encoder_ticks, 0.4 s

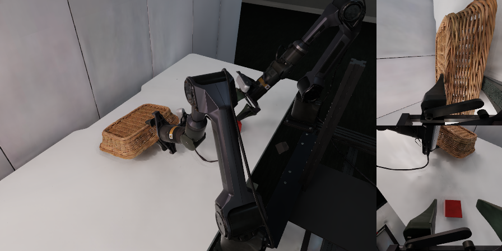R joints 26 74 -11 -43 -14 28, 215 -163 107, 49 45 -74, 67 -74 -1, 89. L joints -39 126 -50 -32 -49 97, 428 79 75, 88 -19 -43, -43 3 -90, 74. Camera -64 626 703, 41 -65 -64, -85 -53 1
2344,2888,1923,1563,1884,2365,89,1606,3482,1481,1678,1487,3157,74

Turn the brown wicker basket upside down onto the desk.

2342,2889,1925,1549,1893,2384,90,1605,3488,1485,1702,1459,3148,33
